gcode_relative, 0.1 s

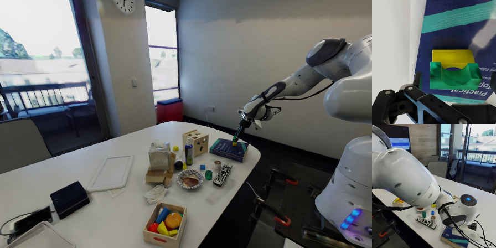R 510 -466 110, 34 9 -94, -32 95 -3, 87. Camera 159 533 617, 60 -72 -36, -77 -63 -2

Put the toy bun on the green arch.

G91 G1 X-2.5 Y21.7 Z5.9 A-0.1 B0.9 C0.1 S87.2
